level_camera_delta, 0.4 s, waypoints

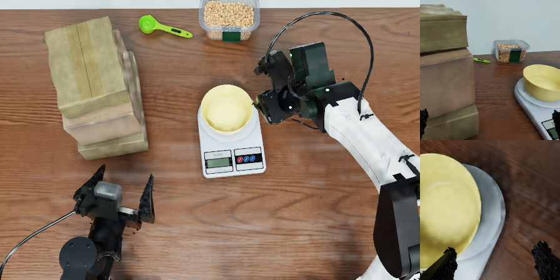R 112 798 390, -40 82 41, 82 12 56, 51. L -171 734 199, 22 9 97, 98 -2 -22, 89. Camera 921, -2 94 35, 100 2 0

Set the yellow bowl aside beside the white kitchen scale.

R469503526495486505498
